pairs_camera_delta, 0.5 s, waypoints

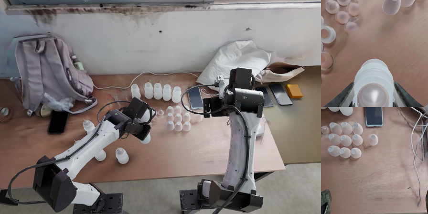R 222 5 722, 1 8 100, 100 -5 0, 98. L -75 101 845, 24 22 95, 82 48 -32, 38. Camera 933, -1 -55 -83

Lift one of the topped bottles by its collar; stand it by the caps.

R: position x=+0 y=+0 z=+0 | L: position x=+164 y=-13 z=+26 rotation rx=+0.3 ry=+15.7 rz=+23.7 grip=-5
